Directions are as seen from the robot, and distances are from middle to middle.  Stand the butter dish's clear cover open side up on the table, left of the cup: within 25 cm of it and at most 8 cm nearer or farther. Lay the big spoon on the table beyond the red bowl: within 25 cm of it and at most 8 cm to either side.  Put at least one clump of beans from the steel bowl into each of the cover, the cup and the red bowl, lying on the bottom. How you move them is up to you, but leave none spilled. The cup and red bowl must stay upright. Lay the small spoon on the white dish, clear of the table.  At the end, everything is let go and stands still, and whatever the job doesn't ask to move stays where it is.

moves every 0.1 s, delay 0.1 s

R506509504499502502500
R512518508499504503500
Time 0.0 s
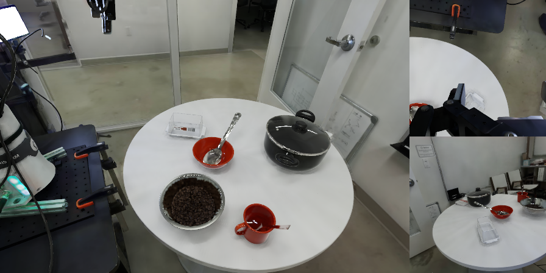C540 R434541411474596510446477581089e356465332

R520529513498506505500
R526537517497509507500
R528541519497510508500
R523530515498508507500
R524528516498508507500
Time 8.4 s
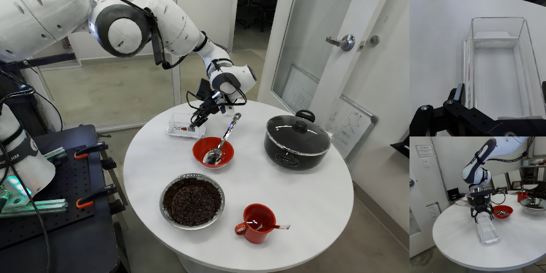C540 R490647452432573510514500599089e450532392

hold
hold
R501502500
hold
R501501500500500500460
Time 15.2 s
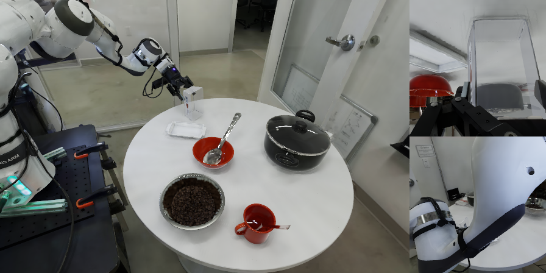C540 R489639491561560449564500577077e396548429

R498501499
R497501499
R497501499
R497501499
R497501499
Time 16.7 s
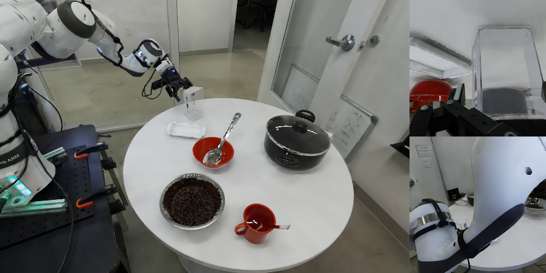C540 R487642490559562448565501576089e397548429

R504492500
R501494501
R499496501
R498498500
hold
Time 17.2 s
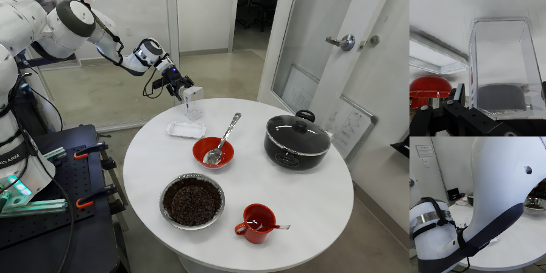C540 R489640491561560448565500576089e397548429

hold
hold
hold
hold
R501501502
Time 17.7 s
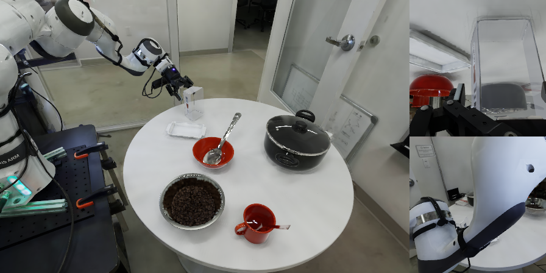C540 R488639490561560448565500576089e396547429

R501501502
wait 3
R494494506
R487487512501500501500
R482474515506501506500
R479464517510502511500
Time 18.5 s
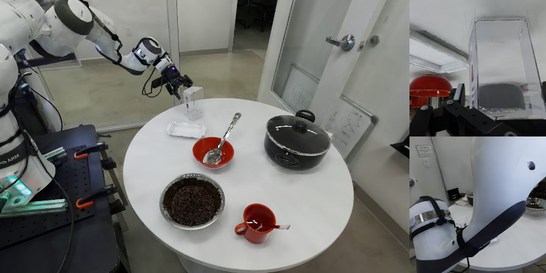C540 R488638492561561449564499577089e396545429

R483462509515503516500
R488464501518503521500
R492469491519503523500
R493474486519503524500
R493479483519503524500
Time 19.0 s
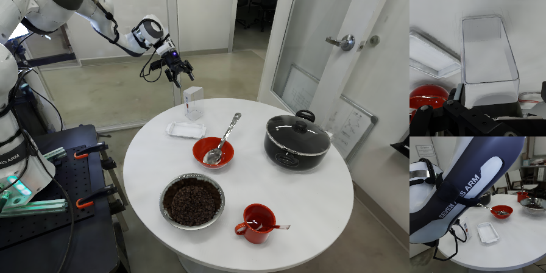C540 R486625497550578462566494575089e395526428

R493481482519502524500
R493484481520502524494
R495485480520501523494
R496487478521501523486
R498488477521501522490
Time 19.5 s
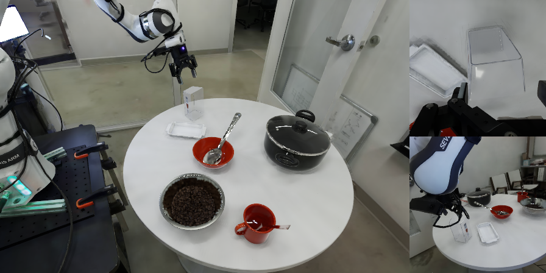C540 R488619493527595482570493571082e403506420

R499490475521502521483
R501492473521502521490
R501494473521502521483
R503496473521502520490
R504499474521502520483
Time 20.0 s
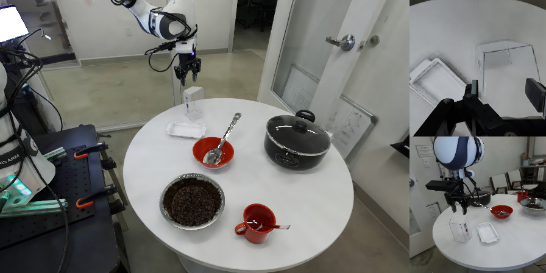C540 R489618484501600507574494567056e414495407

R505501476521502519490
R506505478521502519491
R507508480521502519500
R506512483521502519500
R506515486520502519500
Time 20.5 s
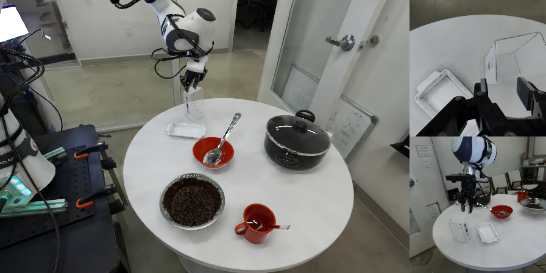C540 R490620476480592532577495563041e426492396

R506513492516501515500
R506515496514501513500
R506514500512501511500
R507512503512501511500
R510511504511501510500
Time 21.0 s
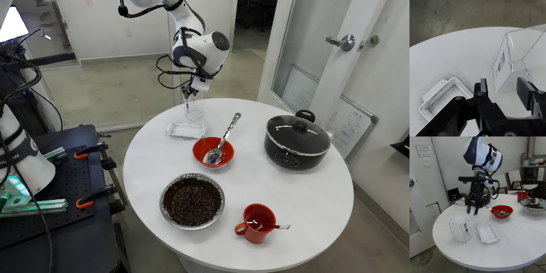C540 R489625471467582547579497562041e435495389

R513509504510502509500
R514509503509502508500
R514509503509502508500
R513509503509501508500
R513507503508501506500
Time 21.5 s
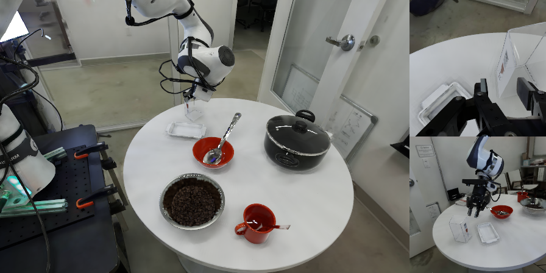C540 R489628470461575553580498561041e440499387

R513505503507501505500
R512502504505501504500
R511500505504501503500
R511499504504501503500
R511500504504501503500
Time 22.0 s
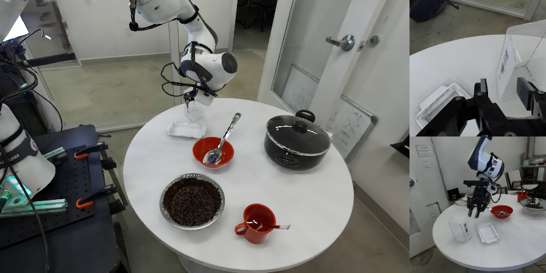C540 R489630470459572556580498561041e442502386

R511501502503501502500
R509502500
R505502500
R502501501
hold
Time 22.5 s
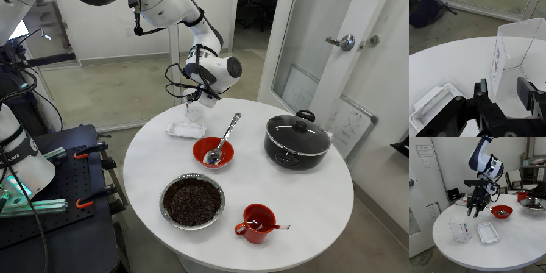C540 R492630470458569558580498560041e444504385

R498499501
R498499500
R498499500
R498499500
hold
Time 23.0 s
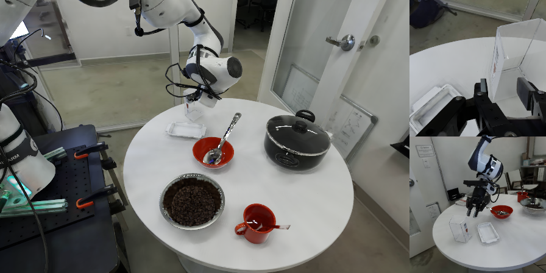C540 R492630471458569559580498560041e444505385

hold
R500499498
R500499497
R500499497
R497507504
R494513510
R492518514
R493518513
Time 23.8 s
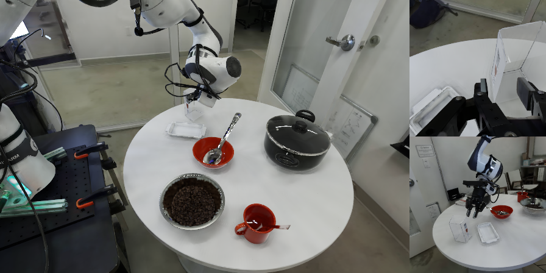C540 R491630472457569558580498561041e444505386

R495519513
R498518512
R500516512501502500500
R502515513
R502515513
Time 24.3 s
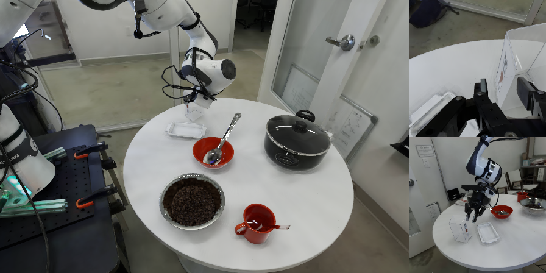C540 R488634475457570557579499561041e443507388

R502515513
R502515513
R502514513
R503511511
R504509509
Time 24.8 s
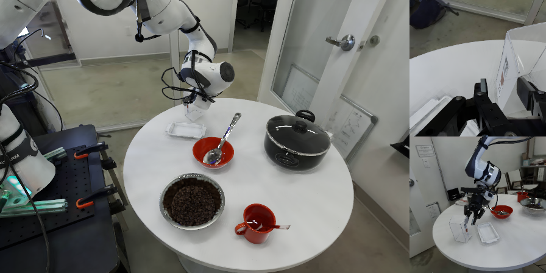C540 R487637477457569558580499560041e444509390

R505508508
R505507507
R504507507
R503506506
R502505504
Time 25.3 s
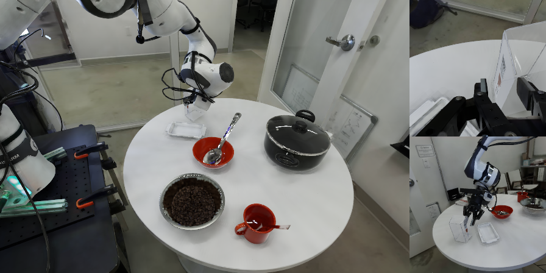C540 R487638479458569558580499560041e444511390

R502502502
hold
R501498499
R500498499
R500498499
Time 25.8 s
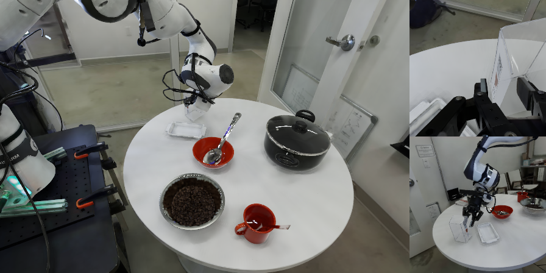C540 R488640480458569559580498559041e445512391

R499499499
R499499499
R498499499
R498499499
R498499499
R499499498
R499499498499500500460
R499499498499500500460
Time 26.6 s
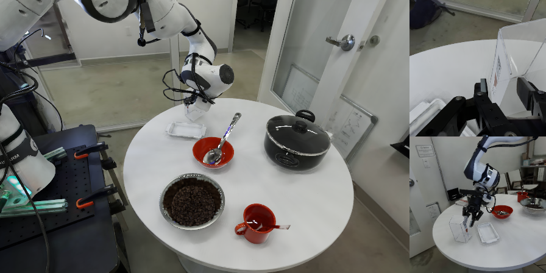C540 R488639480458569559581498559039e445512390

R499499498499500500464
R499499498499500500474
R499499498499500500485
R499499498499500500495
R499499498
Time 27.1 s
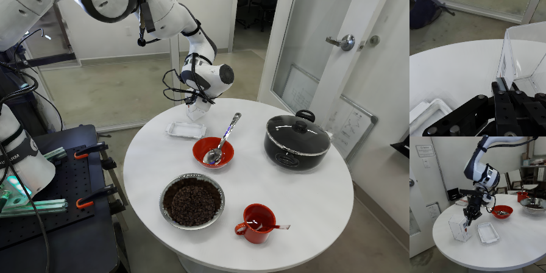C540 R488639480458569559581498559003e445512390

R499499498
R499499498
R499499498
R499499498
hold
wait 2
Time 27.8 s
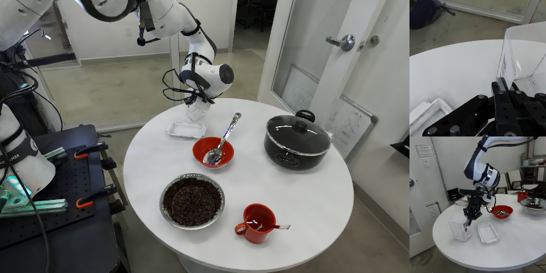C540 R488639479458569559580498559003e445512390

hold
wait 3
R500490499
R502479497498500499498
R507465481493502496498
R512454467488502493498
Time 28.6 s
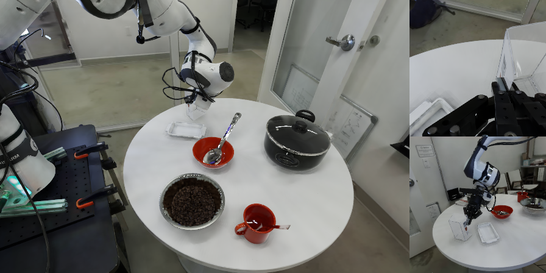C540 R488637479459570558581499559003e443509390

R515447453484503491498
R516444446482504489498
R516448440481505488498
R515453437480505487498
R513466440481505488498
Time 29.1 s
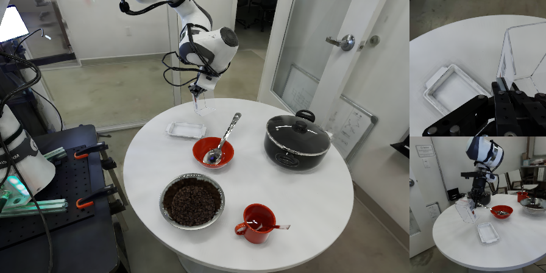C540 R497619462471585543583500556003e434492387

R511477446483505489498
R510485454485504490498
R511493456485504489498
R513497457485503489498
R513498461486503489498
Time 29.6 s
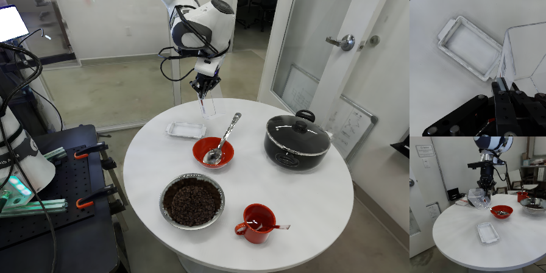C540 R503610441486596524587501550003e424481383

R514499461486503489498
R515500460486503489498
R515500462487503490498
R515500461487502489498
R517500460487502489498
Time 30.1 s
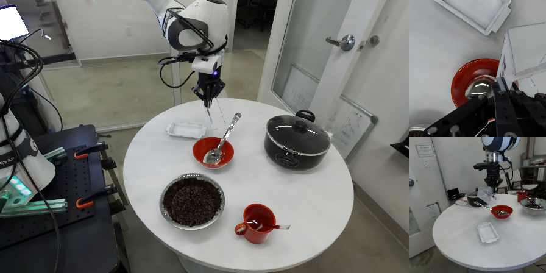C540 R509610424499600505589498545003e420478383

R516500463487502489498
R516502463487502489498
R517505463487502489498
R518507464487502489498
R520512464487502489498
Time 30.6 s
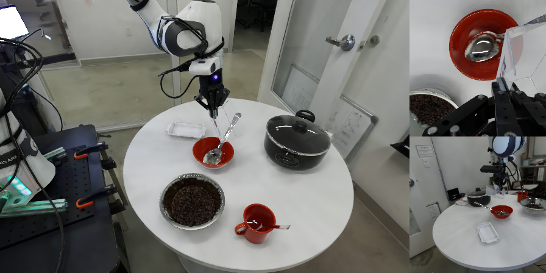C540 R514610407512598488591494540003e417477385

R522517464486501488498
R524522464486501488498
R525527465486500488498
R526530466486500488498
R526532467486500488498
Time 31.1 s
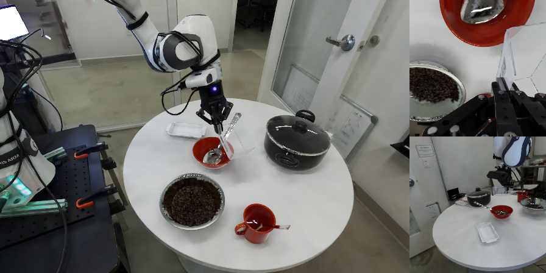C540 R519616391523593472592488536003e417481391

R523525478489499491498
R523527480489498491498
R524529480489498491498
R526532476488499490498
R523527482489498492498
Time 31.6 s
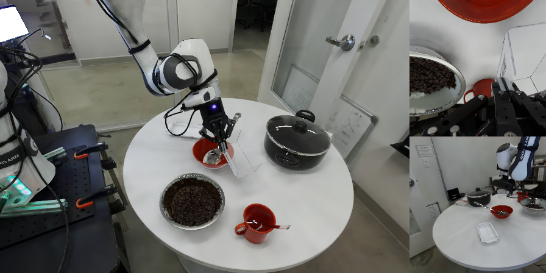C540 R522625380532586460592482534003e418492403

R524532484489497493498
R525535486490497493498
R526537487491497493498
R524533491492497494498
R521532497494497496498
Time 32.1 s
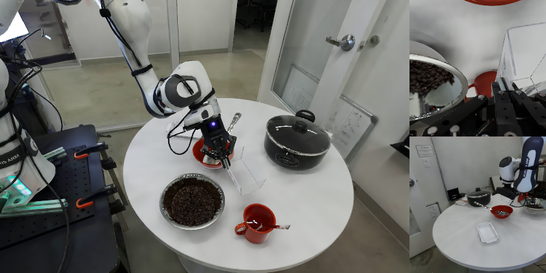C540 R525635370537579451591478534003e420506411

R519531504496496498498
R516529508497496499498
R514528510499496500498
R511525510499497500498
R510524510500497501498
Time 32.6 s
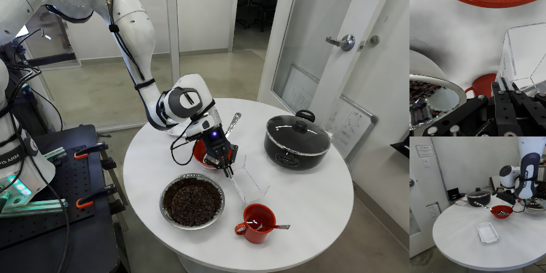C540 R528642368540575447590476535003e422516415

R509524510500497501498
R509525510501497502498
R508526510501497502498
R508526510501497502498
R508525509501497502498
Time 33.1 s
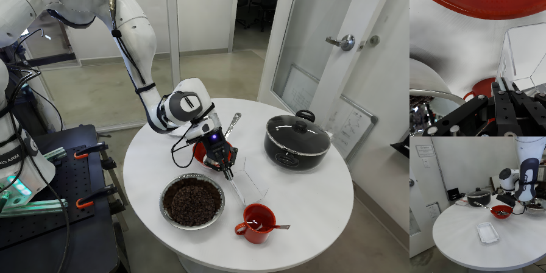C540 R528645368541574447590476536003e422520416

R509522509501497502498
R509520509501497502498
R509518509501497502498
R508518509501498502498
R508517508501498502498
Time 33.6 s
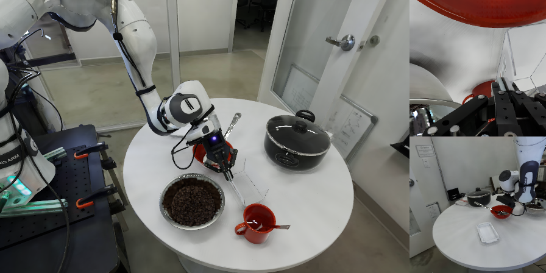C540 R528646368541574447590476536003e422522417

R507515507501498502498
R506511504500498502498
R504505503
R502501501
R499498501
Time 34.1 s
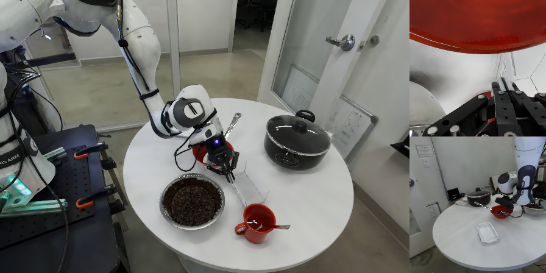C540 R531651370541575448590476537003e425525416

R498498500
R497498500
R497498500
R497498500
R497498500
R497498500
R497498500
R497498500
R497498500500500500528
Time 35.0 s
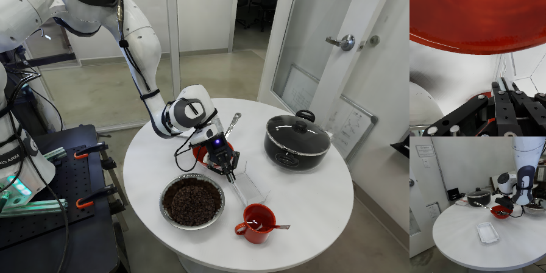C540 R531651370541575448590477538003e425525416

R497498500500500500528
R497498499500500500525
R497498499500500500514
R498498498500500500505
R499498499
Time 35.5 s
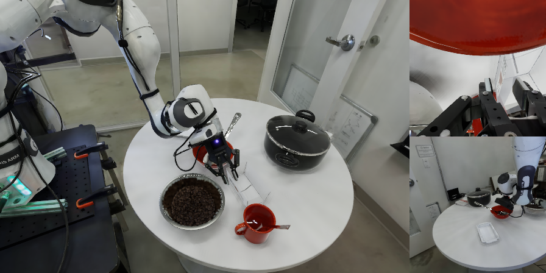C540 R530651371541575448590477538031e424525416

hold
hold
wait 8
R498491503
R495481507
R497467500500498502500
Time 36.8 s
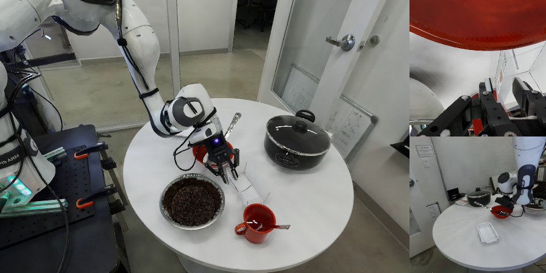C540 R530650371541575448590477538031e424523416

R499457491501496505500
R506461476501494507500
R512469466502493509500
R517479460502491510500
R514489471503493507500
